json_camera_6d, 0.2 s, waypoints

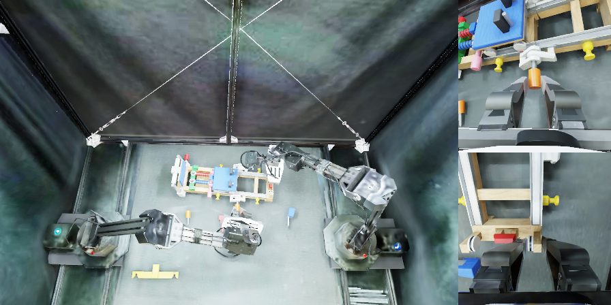R 172 86 1257, -4 43 90, 10 -89 44, 17. L 32 220 1210, -20 -35 91, 93 23 29, 16. Camera 1236, 3 -44 -90
{"right": {"position": [0.172, 0.086, 1.257], "rotation": [-0.994, -0.110, 0.006, 0.102, -0.894, 0.436], "gripper": 0.017}, "left": {"position": [0.032, 0.220, 1.210], "rotation": [0.316, -0.906, -0.282, 0.928, 0.234, 0.290], "gripper": 0.016}}

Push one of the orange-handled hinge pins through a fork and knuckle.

{"right": {"position": [0.172, 0.086, 1.257], "rotation": [-0.994, -0.110, 0.006, 0.101, -0.894, 0.436], "gripper": 0.001}, "left": {"position": [0.035, 0.212, 1.213], "rotation": [0.320, -0.902, -0.291, 0.928, 0.235, 0.290], "gripper": 0.000}}
